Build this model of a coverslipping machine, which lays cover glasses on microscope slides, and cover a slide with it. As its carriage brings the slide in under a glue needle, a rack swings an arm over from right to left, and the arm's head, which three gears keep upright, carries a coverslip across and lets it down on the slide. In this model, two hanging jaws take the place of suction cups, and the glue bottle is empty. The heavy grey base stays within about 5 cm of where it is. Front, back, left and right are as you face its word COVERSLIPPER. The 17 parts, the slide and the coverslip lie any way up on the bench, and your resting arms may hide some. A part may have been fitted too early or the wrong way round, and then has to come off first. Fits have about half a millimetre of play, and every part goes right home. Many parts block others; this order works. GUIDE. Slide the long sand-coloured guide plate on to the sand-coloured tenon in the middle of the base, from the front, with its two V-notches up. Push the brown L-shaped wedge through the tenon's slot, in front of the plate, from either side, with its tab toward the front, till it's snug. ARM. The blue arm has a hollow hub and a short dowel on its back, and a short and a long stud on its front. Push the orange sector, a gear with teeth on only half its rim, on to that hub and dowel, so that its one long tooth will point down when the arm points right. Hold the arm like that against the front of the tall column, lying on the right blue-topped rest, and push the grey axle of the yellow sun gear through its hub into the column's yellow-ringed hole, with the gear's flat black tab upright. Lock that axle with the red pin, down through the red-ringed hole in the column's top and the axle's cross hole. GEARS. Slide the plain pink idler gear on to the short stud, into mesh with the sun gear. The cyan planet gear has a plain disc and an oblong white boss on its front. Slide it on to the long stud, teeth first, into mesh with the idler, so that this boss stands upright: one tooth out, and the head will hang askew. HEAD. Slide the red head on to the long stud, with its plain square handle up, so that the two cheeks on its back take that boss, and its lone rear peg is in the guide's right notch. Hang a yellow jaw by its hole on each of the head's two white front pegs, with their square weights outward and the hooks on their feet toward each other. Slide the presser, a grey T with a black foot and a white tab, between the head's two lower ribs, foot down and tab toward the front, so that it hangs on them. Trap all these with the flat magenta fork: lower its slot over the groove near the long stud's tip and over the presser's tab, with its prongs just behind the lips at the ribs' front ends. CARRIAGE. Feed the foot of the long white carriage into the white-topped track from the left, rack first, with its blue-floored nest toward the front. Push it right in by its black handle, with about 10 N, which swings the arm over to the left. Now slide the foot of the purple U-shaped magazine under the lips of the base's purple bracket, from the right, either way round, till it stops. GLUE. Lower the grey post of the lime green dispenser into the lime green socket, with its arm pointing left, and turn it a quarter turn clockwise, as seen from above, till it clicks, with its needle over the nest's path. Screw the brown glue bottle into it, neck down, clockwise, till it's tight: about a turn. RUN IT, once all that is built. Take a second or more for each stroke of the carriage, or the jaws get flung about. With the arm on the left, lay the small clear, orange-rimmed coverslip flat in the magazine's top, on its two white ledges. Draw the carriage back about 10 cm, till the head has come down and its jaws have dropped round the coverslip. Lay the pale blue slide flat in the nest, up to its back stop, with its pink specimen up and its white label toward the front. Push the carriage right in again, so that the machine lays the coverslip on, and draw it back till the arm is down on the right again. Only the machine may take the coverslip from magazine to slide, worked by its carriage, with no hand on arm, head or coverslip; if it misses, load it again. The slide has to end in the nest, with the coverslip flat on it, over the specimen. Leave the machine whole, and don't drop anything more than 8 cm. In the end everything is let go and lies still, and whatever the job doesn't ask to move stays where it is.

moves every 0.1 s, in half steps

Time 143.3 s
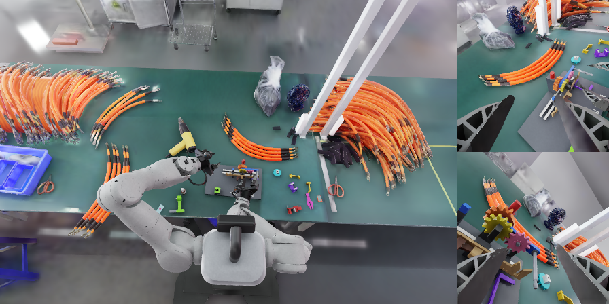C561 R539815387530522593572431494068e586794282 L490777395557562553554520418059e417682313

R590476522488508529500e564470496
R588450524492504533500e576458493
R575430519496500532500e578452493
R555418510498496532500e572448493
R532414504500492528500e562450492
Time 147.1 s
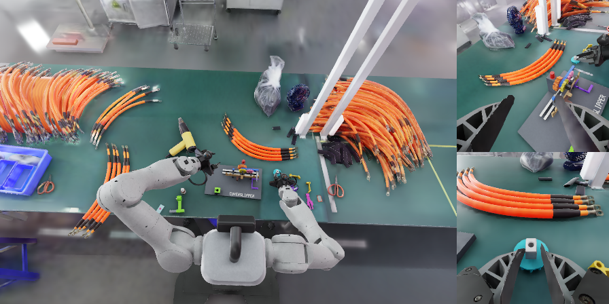C561 R583843403495551586600500506027e610777278 L490777395557562553554520418059e417682313

R497504510
R498502506
R498500504
R498500502500500500474
R496500502500500500474
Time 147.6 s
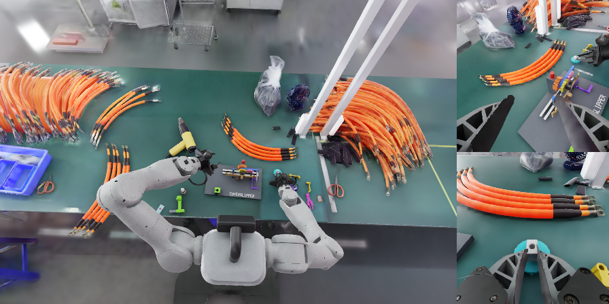C561 R583844404495551586600500506014e610777279 L490777395557562553554520418059e417682313

R496500502500500500488
R498500500500500500487
R500500500500500500487
R500496500
R500492500
R500470500
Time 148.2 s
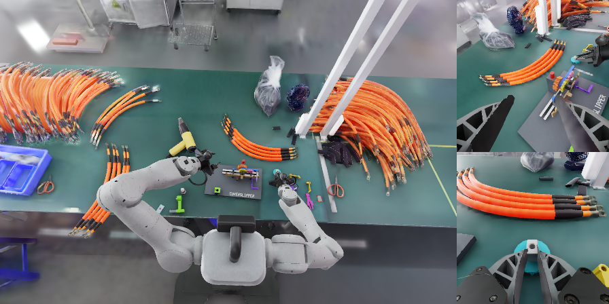C561 R582842404495552585600500506014e610777279 L490777395557562553554520418059e417682313

R502452502
R500444502
R498446498
R500466498
R500488500
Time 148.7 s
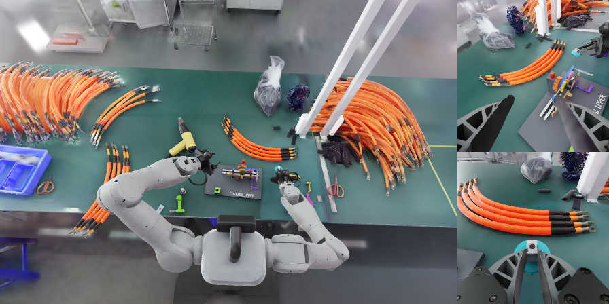C561 R583832405495551586600500506014e614773278 L490777395557562553554520418059e417682313

hold
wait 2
R492492505502498500490e502498502
R473470518510488495490e505492512
R444436534521472488490e510484523
R415408542531460482490e512476533
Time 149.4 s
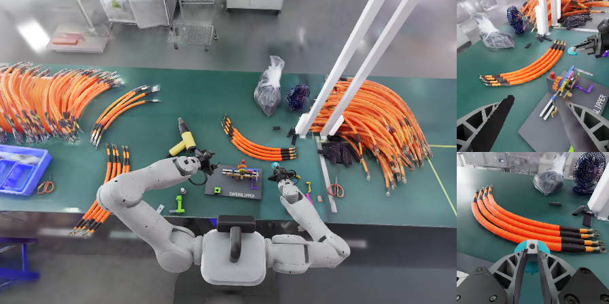C561 R575824409486543589598493519014e615770281 L490777395557562553554520418059e417682313

R392392538537448477490e515468541
R373386521538438471490e519460543
R369394495540432465490e521450543
R369412467539426459490e521444539
R386444440535422449490e522438533
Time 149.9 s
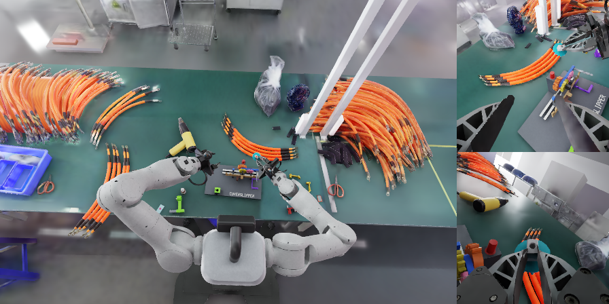C561 R542800407442526577561451562014e620759290 L490777395557562553554520418059e417682313

R410474418530422444490e522434525
R445506404526426440490e521434517
R485534401522432436490e519436507
R521552404516438437490e516442499
R550560412512446437490e513448491
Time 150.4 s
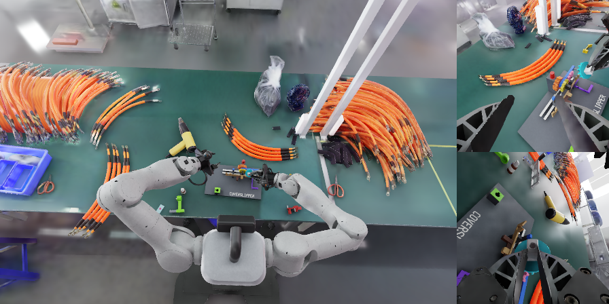C561 R535808382426555538479427565014e624744293 L490777395557562553554520418059e417682313

R571558427508456441490e511456487
R578550440504464448490e509464485
R575540457503472458490e507472485
R560526470502480470490e505480488
R537514483501490482490e503488492
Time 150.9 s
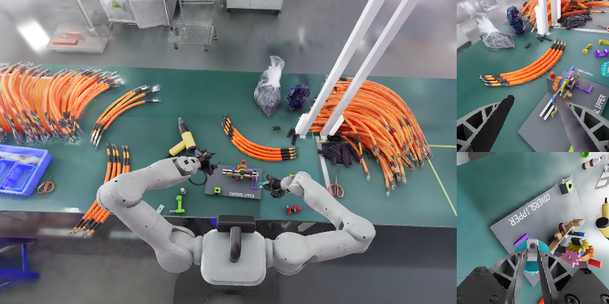C561 R553819369445580523437442551014e626736290 L490777395557562553554520418059e417682313

R512502493502496494490e502496496
hold
hold
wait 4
R494508498500496494490e497500510
R479528493502488478490e490502535
